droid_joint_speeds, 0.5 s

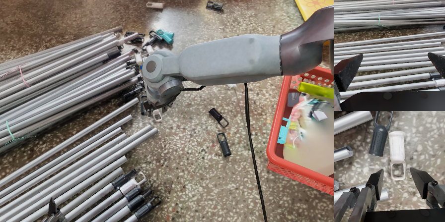R joints -21 65 -41 57 111 -27 49, 534 -200 36, 20 -5 -98, -30 -95 -2, 47. L joints 92 -70 -25 -115 -17 27 -6, 422 209 232, 81 -12 -57, -14 -99 0, 101. Camera 198 28 707, 41 -33 -85, -64 -77 0

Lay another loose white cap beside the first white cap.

[0.05, 0.05, -0.11, -0.12, 0.04, 0.02, -0.08, 1.00, 0.00, 0.00, 0.00, 0.00, 0.00, 0.00, 0.00, 0.00]
